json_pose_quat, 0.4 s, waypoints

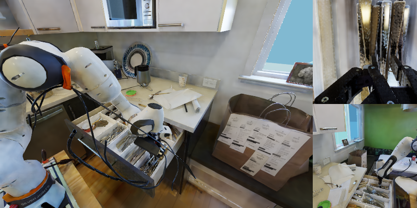R 474 -219 -126, -10 -2 -100, -13 99 -1, 28. Camera 143 -556 535, 62 58 -53, 67 -74 -2
{"arm": {"position": [0.474, -0.219, -0.126], "rotation": [0.049, 0.066, -0.997, 0.006], "gripper": 0.028}}

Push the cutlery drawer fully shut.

{"arm": {"position": [0.443, -0.220, -0.010], "rotation": [0.053, 0.065, -0.996, 0.003]}}
